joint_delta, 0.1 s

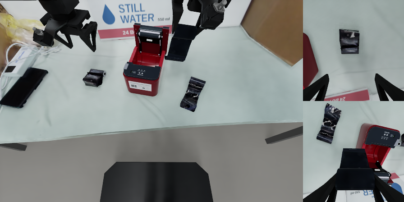R joints -103 24 91 -105 36 78 -46, 532 -56 208, 7 15 -99, -1 99 15, 53. L joints 103 -45 -113 101 -70 -40 70, 567 241 135, 1 -1 -100, 20 98 -1, 75. Torso joints 140. Base. Camera 216 24 408, 50 1 -87, 0 -100 0

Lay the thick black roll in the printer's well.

R501467499539421532580489 L500500500500500500500501 B500500500
